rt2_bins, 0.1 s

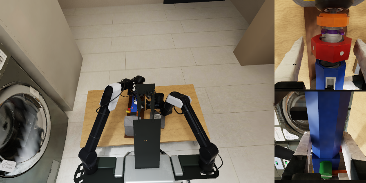R 366 63 440, 12 99 -2, 1 -2 -100, 42. L 459 64 443, 38 -4 -92, -11 -99 -1, 75. Camera -189 39 1439, 56 1 -83, -3 -100 -3

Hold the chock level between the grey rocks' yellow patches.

0 128 128 128 128 128 128 255 128 128 128 128 128 128 170
